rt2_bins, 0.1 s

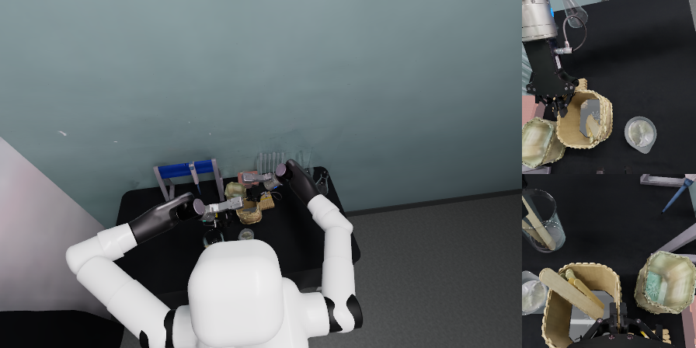R 563 -7 169, 1 69 -73, 99 8 9, 3. L 432 79 225, 29 -46 -84, -96 -13 -25, 26. Camera -111 -24 1213, 62 -4 -79, -8 -100 -1

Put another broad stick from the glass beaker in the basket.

0 128 128 128 128 128 128 255 121 135 125 136 130 129 158
